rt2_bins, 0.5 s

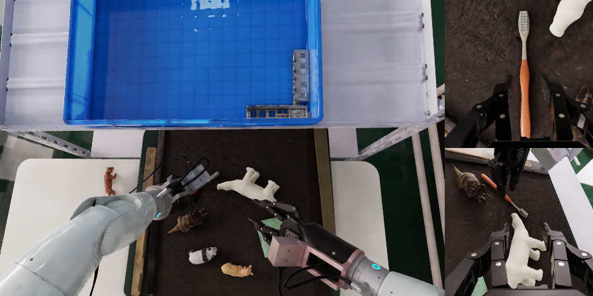R 458 0 210, 39 73 -56, 90 -17 39, 40. L 512 178 63, 24 -16 -96, -77 -64 -8, 36. Camera 446 8 895, 23 11 -97, 7 -99 -10

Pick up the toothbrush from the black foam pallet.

0 128 128 128 128 128 128 152 129 128 117 128 128 128 165
